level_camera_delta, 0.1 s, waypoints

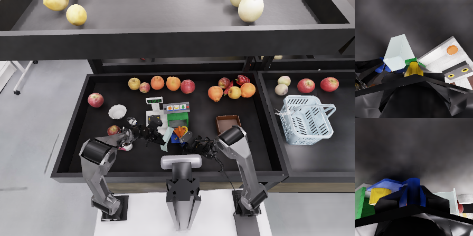R 11 1038 490, -55 68 49, -68 -2 -73, 21. L -120 962 502, 31 89 34, -77 2 64, 16. Camera 1084, -2 84 54, 100 2 0

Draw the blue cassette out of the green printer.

R514497467503500503479 L500502499499500501496
